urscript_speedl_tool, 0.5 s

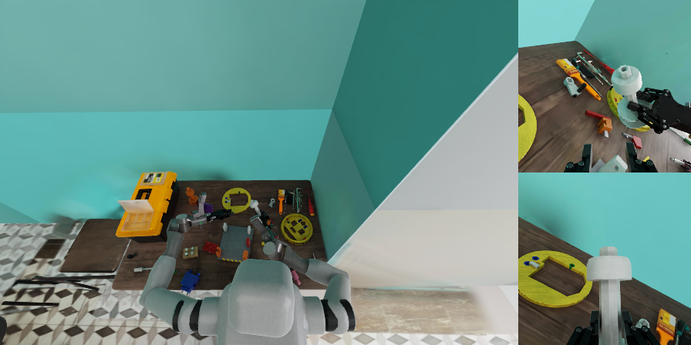R -14 1028 549, -27 24 93, 88 -34 34, 24. L -179 1013 543, 91 23 35, 42 -55 -72, 36. Camera 1192, -1 77 64, 100 1 0

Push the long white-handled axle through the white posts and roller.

speedl(in_tool([0.032, -0.101, 0.033, 0.34, -0.18, -0.19]), a=5) # right
rq_move(255) # right
speedl(in_tool([0.018, -0.073, -0.128, 0.25, -0.08, 0.11]), a=5) # left
rq_move(122) # left
